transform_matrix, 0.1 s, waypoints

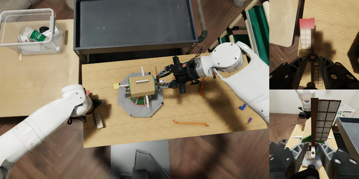R 490 -90 243, -8 76 -64, 100 10 -1, 24. L 410 239 62, 1 2 -100, 26 -97 -1, 24. Camera 308 22 861, 24 -1 -97, -4 -100 0
right matrix: -0.056 0.995 -0.080 0.490 0.641 0.097 0.761 -0.090 0.765 -0.009 -0.644 0.243; gripper: 0.024
left matrix: 0.966 0.258 0.008 0.410 0.258 -0.966 0.017 0.239 0.012 -0.015 -1.000 0.062; gripper: 0.024

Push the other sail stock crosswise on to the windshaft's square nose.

right matrix: -0.057 0.994 -0.091 0.491 0.638 0.107 0.762 -0.091 0.768 -0.015 -0.641 0.243; gripper: 0.000
left matrix: 0.966 0.257 0.002 0.408 0.257 -0.966 0.016 0.240 0.006 -0.015 -1.000 0.062; gripper: 0.000
